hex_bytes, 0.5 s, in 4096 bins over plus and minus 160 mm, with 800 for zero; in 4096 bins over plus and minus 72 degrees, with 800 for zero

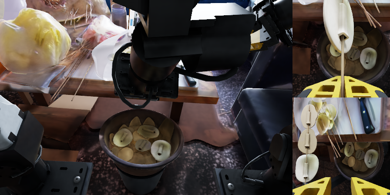R 202 178 382, -58 72 37, 75 66 -9, 19. L -3 240 280, -10 82 56, 99 12 1, 1. Camera 798, 2 69 73, 100 -3 0

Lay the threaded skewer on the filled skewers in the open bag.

8027FE7FA804804803CDD7EF87981584484174AFFF
